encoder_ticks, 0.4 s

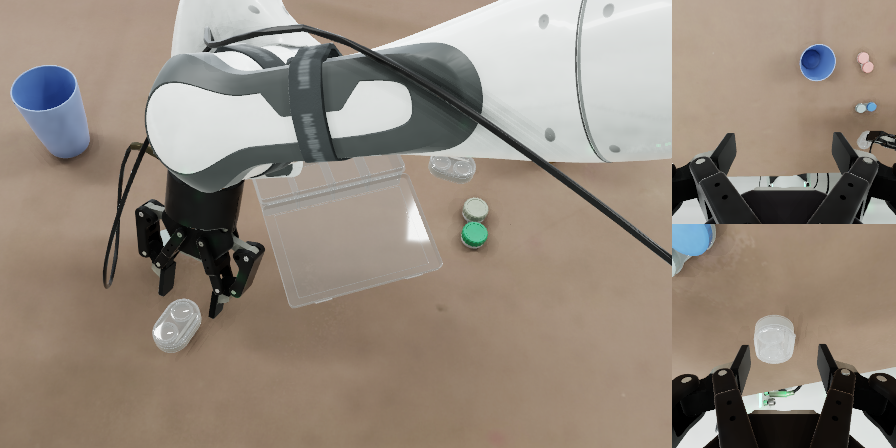R joints 18 34 37 -98 7 117 72, 323 136 45, -43 15 -89, -39 -92 3, 61. L joints 1 -4 -3 -93 0 87 2, 522 417 356, -4 0 -100, -2 -100 0, 87. Camera 6 -5 711, 54 -2 -84, 4 -100 5
2253,2431,2472,932,2125,3381,2868,61,2054,1997,2010,990,2049,3039,2067,87

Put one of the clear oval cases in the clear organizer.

2243,2441,2485,933,2161,3390,2857,60,2054,1997,2010,990,2049,3039,2067,88
